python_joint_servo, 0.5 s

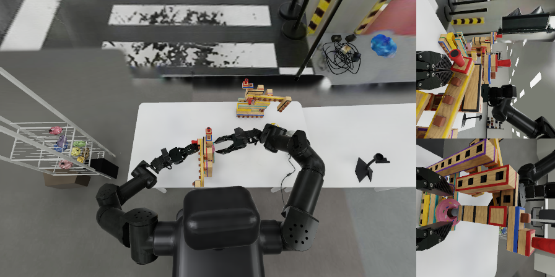R joints -90 -31 143 -71 -75 -35 37, 446 -28 189, -7 86 -51, 100 8 1, 50. L joints -33 52 -75 -80 52 -40 -26, 444 69 236, 43 -90 -1, -90 -43 0, 0. Camera 47 22 1337, 37 0 -93, -2 -100 -1
right.servo_j([-1.563, -0.538, 2.500, -1.242, -1.310, -0.607, 0.649])
right.gripper.move(0.050)
left.servo_j([-0.568, 0.900, -1.317, -1.400, 0.913, -0.703, -0.455])
left.gripper.move(0.000)

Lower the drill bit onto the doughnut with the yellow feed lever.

right.servo_j([-1.572, -0.780, 2.509, -1.521, -1.151, -0.715, 0.521])
left.servo_j([-0.549, 0.845, -1.319, -1.306, 0.914, -0.745, -0.492])
